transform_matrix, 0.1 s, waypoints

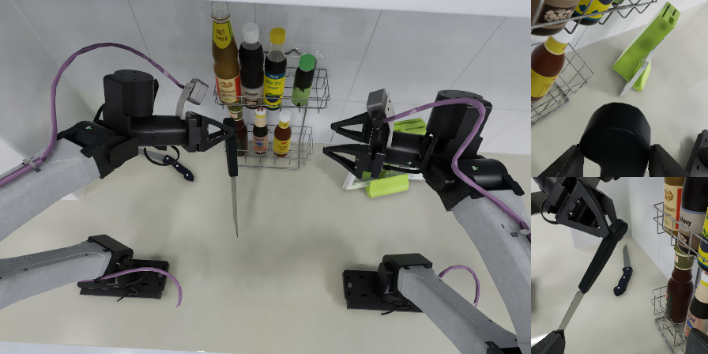R 209 -136 324, 30 93 -20, 95 -32 -7, 59. L 256 79 274, 36 -86 -36, -65 -51 56, 31. Camera -110 -12 716, 51 0 -86, 4 -100 3
right matrix: 0.131 0.946 0.296 0.209 0.170 -0.316 0.934 -0.136 0.977 -0.072 -0.202 0.324; gripper: 0.059
left matrix: 0.669 -0.647 0.365 0.256 -0.031 -0.515 -0.857 0.079 0.742 0.562 -0.365 0.274; gripper: 0.031

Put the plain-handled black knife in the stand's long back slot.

right matrix: 0.128 0.946 0.297 0.210 0.168 -0.316 0.934 -0.136 0.977 -0.070 -0.200 0.325; gripper: 0.060
left matrix: 0.445 -0.860 0.251 0.253 -0.097 -0.325 -0.941 0.040 0.891 0.394 -0.228 0.315; gripper: 0.000
